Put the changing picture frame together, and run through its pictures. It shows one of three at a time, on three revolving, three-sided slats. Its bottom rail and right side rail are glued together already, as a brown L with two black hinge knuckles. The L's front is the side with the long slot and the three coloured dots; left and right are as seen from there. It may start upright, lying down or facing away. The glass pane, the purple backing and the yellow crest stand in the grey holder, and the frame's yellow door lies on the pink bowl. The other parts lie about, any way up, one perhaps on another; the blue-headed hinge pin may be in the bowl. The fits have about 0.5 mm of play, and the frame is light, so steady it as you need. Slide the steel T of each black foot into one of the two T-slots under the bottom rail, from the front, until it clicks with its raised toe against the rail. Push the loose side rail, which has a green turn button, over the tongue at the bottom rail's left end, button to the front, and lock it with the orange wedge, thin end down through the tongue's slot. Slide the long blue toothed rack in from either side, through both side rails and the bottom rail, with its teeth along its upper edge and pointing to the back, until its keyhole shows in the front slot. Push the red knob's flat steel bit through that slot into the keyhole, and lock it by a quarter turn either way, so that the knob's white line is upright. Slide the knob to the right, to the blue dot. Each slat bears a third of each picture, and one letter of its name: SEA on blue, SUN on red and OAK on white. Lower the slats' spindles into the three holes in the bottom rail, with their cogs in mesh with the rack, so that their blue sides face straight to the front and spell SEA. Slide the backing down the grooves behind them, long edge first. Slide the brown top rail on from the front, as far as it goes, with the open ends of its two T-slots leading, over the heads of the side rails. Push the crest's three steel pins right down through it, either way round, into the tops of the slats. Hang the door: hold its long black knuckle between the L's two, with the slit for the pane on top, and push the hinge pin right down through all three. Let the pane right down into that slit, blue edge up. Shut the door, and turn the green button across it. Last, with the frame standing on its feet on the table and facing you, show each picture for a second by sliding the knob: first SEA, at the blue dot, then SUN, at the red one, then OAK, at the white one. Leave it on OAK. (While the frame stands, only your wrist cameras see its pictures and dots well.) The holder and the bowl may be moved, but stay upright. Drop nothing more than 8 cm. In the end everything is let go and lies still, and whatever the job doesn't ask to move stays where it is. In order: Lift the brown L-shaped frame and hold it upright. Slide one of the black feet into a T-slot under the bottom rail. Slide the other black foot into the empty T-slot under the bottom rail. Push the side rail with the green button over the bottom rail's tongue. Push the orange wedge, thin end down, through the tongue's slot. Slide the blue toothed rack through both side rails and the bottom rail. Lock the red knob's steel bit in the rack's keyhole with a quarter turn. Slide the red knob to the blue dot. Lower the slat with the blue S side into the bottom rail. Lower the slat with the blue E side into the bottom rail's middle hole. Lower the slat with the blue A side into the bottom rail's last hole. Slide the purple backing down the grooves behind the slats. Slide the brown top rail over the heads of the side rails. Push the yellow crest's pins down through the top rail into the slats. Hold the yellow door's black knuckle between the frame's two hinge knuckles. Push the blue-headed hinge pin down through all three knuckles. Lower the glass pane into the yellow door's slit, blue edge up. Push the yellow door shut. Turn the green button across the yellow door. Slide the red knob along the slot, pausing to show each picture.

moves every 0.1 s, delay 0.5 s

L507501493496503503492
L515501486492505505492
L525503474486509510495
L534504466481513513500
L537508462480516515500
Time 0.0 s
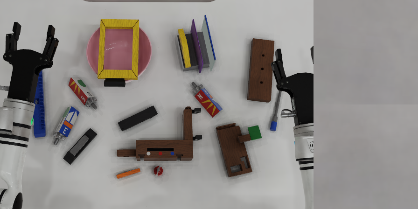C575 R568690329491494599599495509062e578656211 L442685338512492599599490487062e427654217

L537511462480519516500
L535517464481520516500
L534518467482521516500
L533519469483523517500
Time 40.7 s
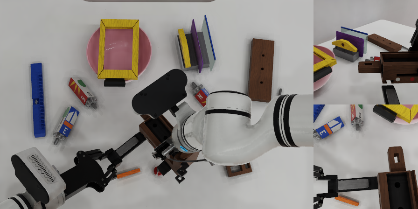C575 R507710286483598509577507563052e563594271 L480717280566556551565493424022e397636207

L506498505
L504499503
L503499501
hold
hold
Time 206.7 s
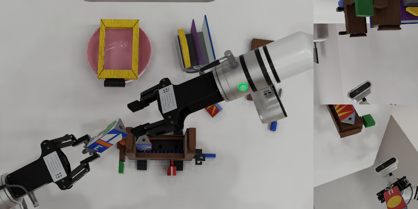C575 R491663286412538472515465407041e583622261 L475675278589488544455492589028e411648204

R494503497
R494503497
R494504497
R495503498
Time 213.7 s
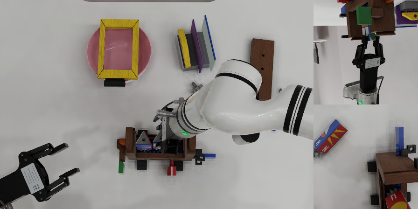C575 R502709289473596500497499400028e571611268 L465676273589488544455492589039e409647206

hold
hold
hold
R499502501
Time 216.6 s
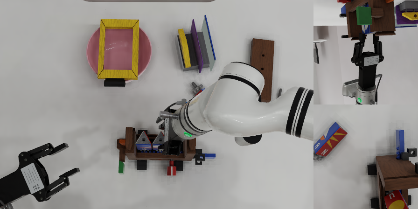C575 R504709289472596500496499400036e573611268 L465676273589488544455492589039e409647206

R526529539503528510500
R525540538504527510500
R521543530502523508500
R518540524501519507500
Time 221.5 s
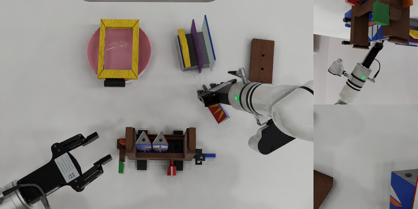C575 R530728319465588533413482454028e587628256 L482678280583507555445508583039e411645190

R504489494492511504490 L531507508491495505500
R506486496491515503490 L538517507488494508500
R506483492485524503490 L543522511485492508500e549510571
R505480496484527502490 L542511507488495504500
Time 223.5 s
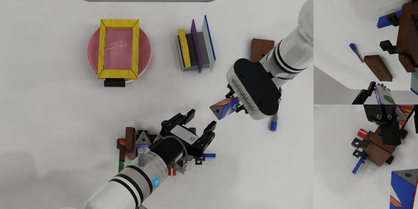C575 R540707307476597494444492583028e579612266 L523688293561549563421527555039e420644238

hold
hold
hold
L506505505499499499500
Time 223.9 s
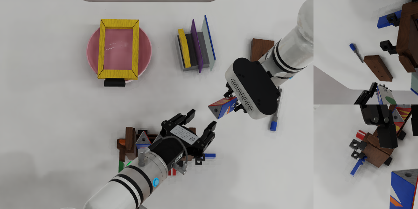C575 R539707307475597494444491582028e579612266 L523688293561549563421527555039e420644237

L511509510498499499500
L509507508
L507505508
L508506507
L508506507499500499500
L506505506
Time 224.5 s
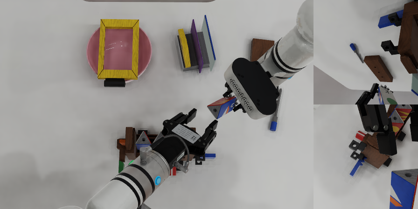C575 R539707307475597494444490582028e579612266 L524690294561549562421529554039e421645237

L504504505
L504503505
L505503505
L505503505
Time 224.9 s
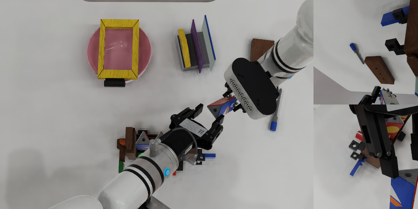C575 R539707307475597494444490582028e579612266 L527692297561550562421530554039e425645239

L504502503e504496509
L502500502e502495508
hold
L498501501501500501461
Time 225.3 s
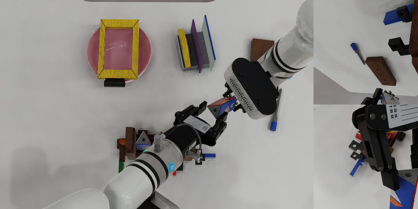C575 R539707307475597494444490582028e579612266 L529694299561550562421530553039e427645240

L498501501501500501461
L501500499500500500473
L501500499500500500473
L501500499500500500473
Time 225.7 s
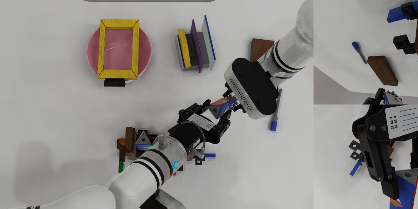C575 R539707307475597494444490582028e579612266 L531694300561550561421531553039e428644242

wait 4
R501500501501500500514
R501500501501500500512
R500500500500500500510
hold
hold
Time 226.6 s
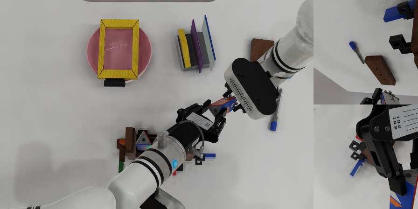C575 R539707307475597494444491582028e579612266 L530695300560550562421530553028e428645242

hold
hold
hold
hold
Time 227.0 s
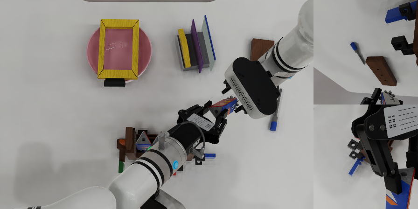C575 R539707308475597495445490583038e579612266 L531695300561550562421530553028e428645242

hold
hold
R503490501
R506478501
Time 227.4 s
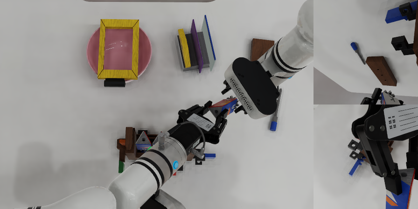C575 R539707308475597495444490582038e579611266 L531695300561550562421530553028e428644242

R508473504 L494495499498502505490
R506475504 L488490496496504509490
R503485503 L481478495494507516490
R501494502 L475473491492510522490
L473467491493513524490
R501499501 L472468490492513524490
R501499501 L476476489492516523490e513422524
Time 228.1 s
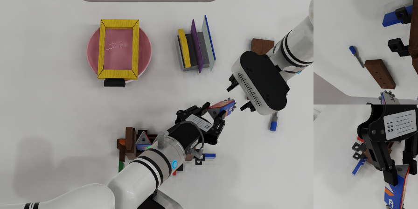C575 R541699308475597494444491582038e582608266 L529694299559554559420528554028e428640246

R501499502 L481483488492519521490e515436513
L486495487492521517490
L492504484492522513490
L497514481492524510490
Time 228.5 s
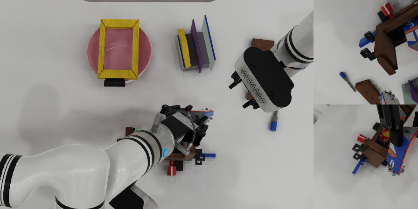C575 R541697308475597494444490582038e583606266 L518685294546578543423511563028e428616264

L499520479491525509490
L500523478490525509490
L501523478491525509490
L502529487497522504490
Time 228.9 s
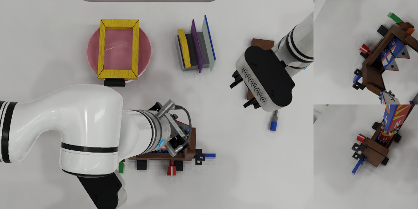C575 R542697308475597494444490583038e583606266 L511681287531593520445500584028e434594270

L503536495502519498490
L500531502505510495490
L501523505505503494490
L500511503503501496490
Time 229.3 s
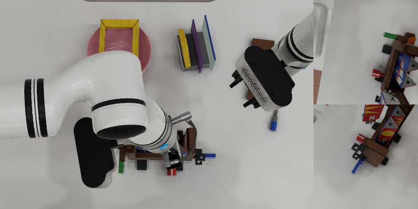C575 R542697308475597495444490582038e583606266 L510689278522598498482506598028e440597271

L499504501
hold
hold
hold
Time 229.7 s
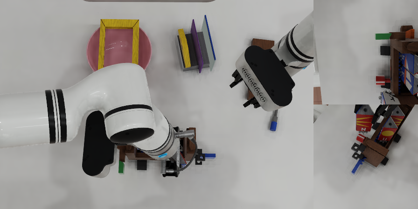C575 R542697308475597495444490582038e583606266 L512701277524597497504502600028e442604270

L500501509500502500490
L500501517500504499490
L501502521
L500503518
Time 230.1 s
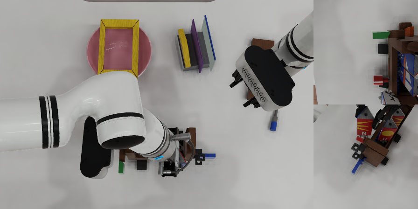C575 R542697308475597495444490582038e583606266 L512702277526597498505501600028e440606270

L500504514
L501503511
L501502506
L501503503
L501506500
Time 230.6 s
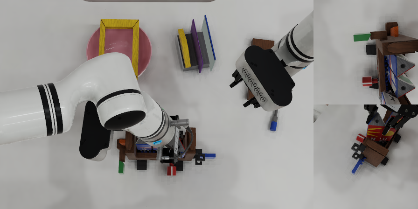C575 R542697308475597495444490582038e583606266 L512703284527596498509500600028e441607270

L501507500
L500508500
L500508501
L500505500
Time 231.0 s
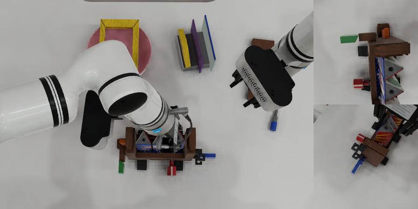C575 R542697308475597495444490582038e583606266 L512704288527596498508500600028e443608269

L500502499
hold
hold
hold
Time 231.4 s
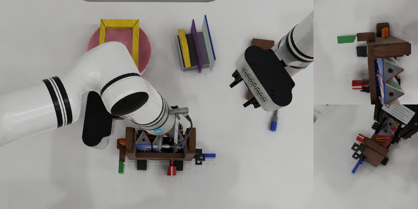C575 R542697308475597495444490582038e583606266 L512707288527596498508500600028e444609269

L500501497
L500500498
L500500499
hold
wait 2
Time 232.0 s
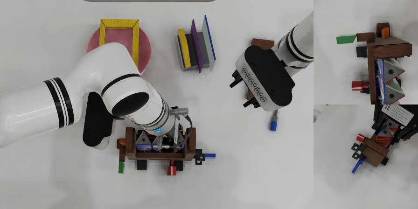C575 R542697308475597495444490582038e583606266 L512707288527596498508500600028e444610269

L500500501500500499490
L500502501
L500503501
L501504500
L501504499
L500505500
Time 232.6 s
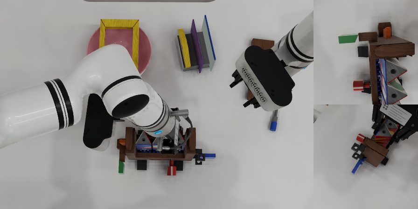C575 R542697308475597495444490582038e583606266 L512708288527596497508500600028e444610269

L500505500
L500503499
hold
hold
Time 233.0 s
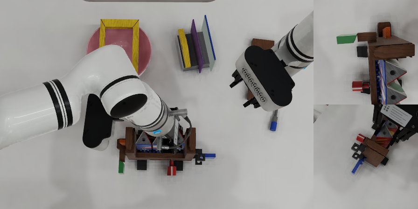C575 R542697308475597495444490582038e583606266 L512709288528596497508500600028e443611269

hold
L500503500
L500504500
L500505500
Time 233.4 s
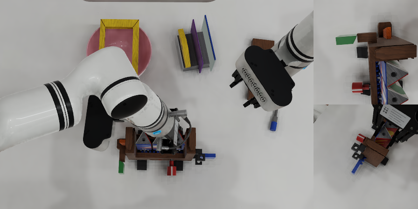C575 R542697308475597495444490582038e583606266 L512710288528596497508500600028e444612268

L500505500
L500505500
L500505500
L500503500
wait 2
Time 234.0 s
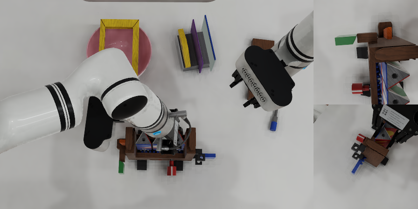C575 R542697308475597495444490582038e583606266 L512711288528596497508500600028e444613268

hold
R498502502500506501472 L500500500500500500514
R497504504500512502472 L500500500500500500508
R495507508501520503481 L500500500500500500506
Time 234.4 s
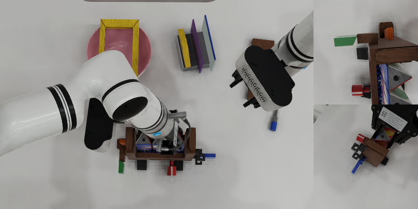C575 R542697308475597495444490582038e583606266 L512713288528596497508500600028e444614268

R494508511501526504500
R493510512501528505500
R494510513501529506500
R494511512502529506500 L497489500
R494511512501530505500 L494479500
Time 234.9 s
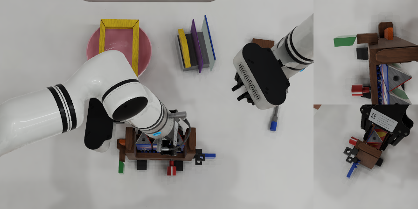C575 R540698309473596498456489589012e585607265 L512713288528596497508500600036e444614268

R493511511501529505500 L484472502
R492511512502529505500 L476471501
R492512510501529505500 L462477501
R491511510501528505500 L454482500
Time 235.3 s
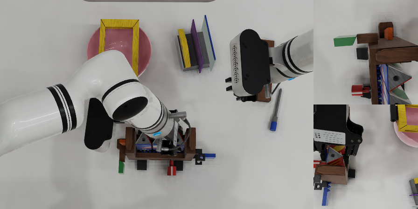C575 R537702315467594512499487599010e590610262 L512712288528596497508501600036e443613268

R491511510501528505500 L460488500
R490512510502528505500 L472491500
R489512510502527505500 L487495499
R490512509501527505500 L495498500
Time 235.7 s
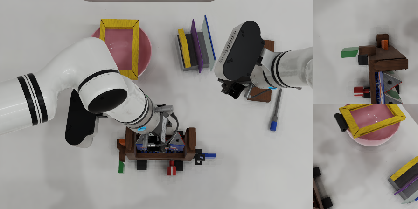C575 R534706321469591528545488589010e593613260 L504702288528596497508500600036e435607269

R491510510500527505500
R493510510500526504500
R494507507500520503500
R495505504501513502500
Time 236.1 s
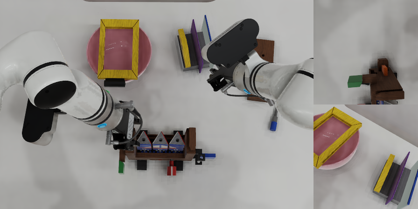C575 R531710326478588542580492560010e589618260 L491698288528596497508500600036e423603266

R498502503501506501500
hold
hold
hold
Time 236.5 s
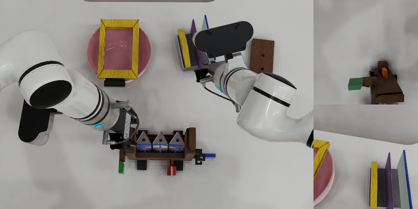C575 R528715330489587548597498525010e580626260 L490698288528596497508500600036e422603266

hold
R499505508
R497509514
R497507511
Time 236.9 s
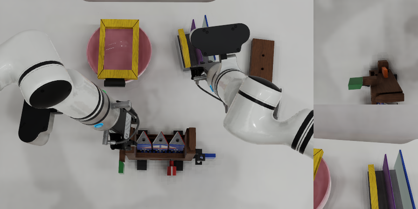C575 R527715331492586550599499517010e576628260 L490698288528596497508500600036e422603266

R497507507
R498508506
R498508506
R498507505
R499505503
R499505502
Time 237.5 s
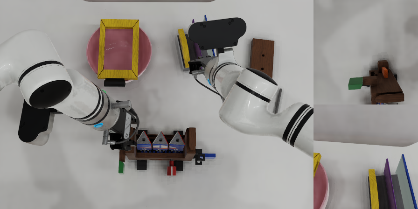C575 R526718335492586550598499517010e572629260 L490698288528596497508500600036e422603266

R499505503
R498506503
R499505503
R499503501
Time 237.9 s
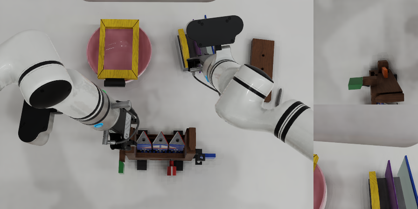C575 R526721337492586550598499517010e569629260 L490697288528596497508500600036e422603266

hold
R499500499499499501491
R499500499499499501491
hold
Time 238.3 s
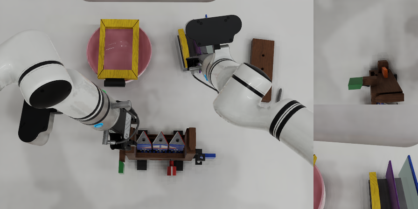C575 R526723338492586550598499517010e567630260 L490697288528596497508500600036e422603266

hold
hold
hold
hold
